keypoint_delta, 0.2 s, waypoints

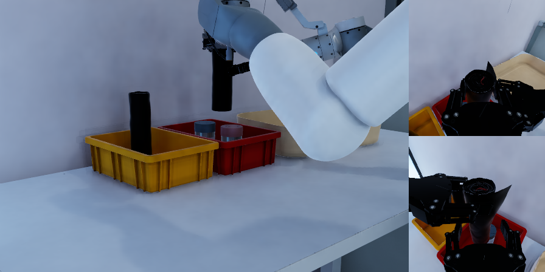R 68 77 1093, -95 27 15, 16 1 99, 72. L 41 27 1094, -2 22 97, 100 0 2, 47. Camera 290, 0 20 98, 100 0 0

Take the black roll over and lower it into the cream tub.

R488499501499500501500499501 L500500500455501499545500501
